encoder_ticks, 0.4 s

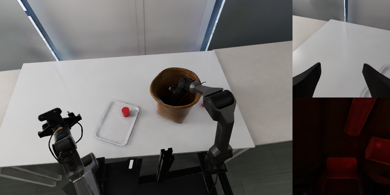R joints 20 112 -65 29 54 19, 297 -116 41, -15 35 -93, -36 -89 -27, 48. L joints 27 28 -34 2 43 -2, 172 393 280, 75 44 -50, 46 -88 -10, 79. Camera -182 21 972, 53 -1 -85, -6 -100 -2
2277,3323,1306,2376,2666,2262,48,2352,2371,1660,2072,2542,2026,79

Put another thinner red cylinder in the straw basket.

2272,3327,1301,2376,2674,2258,5,2352,2371,1660,2072,2542,2026,80
